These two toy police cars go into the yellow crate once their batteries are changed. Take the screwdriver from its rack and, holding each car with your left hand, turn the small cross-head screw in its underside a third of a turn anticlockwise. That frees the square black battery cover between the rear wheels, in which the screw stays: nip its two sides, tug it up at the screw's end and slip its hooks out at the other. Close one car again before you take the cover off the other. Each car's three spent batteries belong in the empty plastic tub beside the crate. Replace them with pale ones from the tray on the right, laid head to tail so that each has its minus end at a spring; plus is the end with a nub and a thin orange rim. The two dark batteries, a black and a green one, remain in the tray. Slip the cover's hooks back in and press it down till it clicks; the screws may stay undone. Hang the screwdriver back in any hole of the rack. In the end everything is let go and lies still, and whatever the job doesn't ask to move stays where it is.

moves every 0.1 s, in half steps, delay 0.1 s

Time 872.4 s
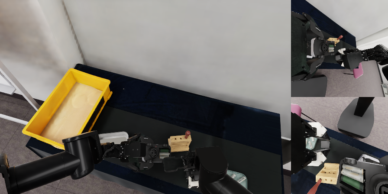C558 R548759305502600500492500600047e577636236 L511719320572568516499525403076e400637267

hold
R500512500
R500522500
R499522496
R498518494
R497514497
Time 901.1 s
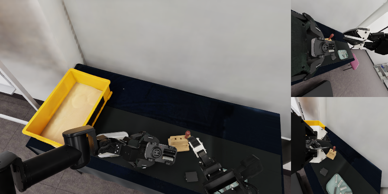C558 R547706329487565574550569448030e603630199 L515719321584555505476544413076e409639271

R563528446499460475500e549426470
R564528437494466479500e538432469
R561528432492472484500e532440470
R554520438492478490500e522450473
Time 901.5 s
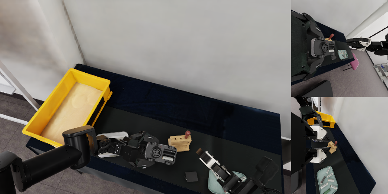C558 R557711317476569569572560465030e612617193 L515719321584555505476544413076e409639271

R544516450493484492500e516462479
R532510470496492495500e509476488
R515502488e504490494
R506502498
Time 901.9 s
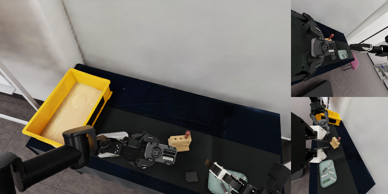C558 R564714309473572563577556470030e615610190 L515719321584555505476544413076e409639271

hold
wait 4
R497502503501496497500e499502504
R486512509502488495500e496510514
R474526518504478492500e492522531
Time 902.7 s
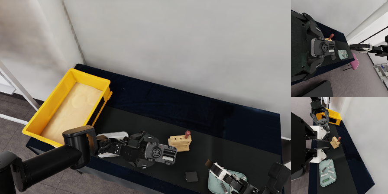C558 R564715309472572563579555472030e615611191 L515719321584555505476544413076e409639271

R463544522505468490500e486530545
R459562521505460483500e481536560
R460580514501452478500e475536573
R469592507495448474500e469534585
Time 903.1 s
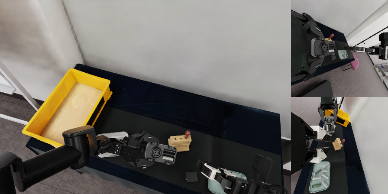C558 R556725311464574557588547495030e612616200 L515719321584555505476544413076e409639271

R492598501491448469500e463526592
R518598496488448466500e458518596
R549592493482452462500e454510597
R577578496481458458500e451504594
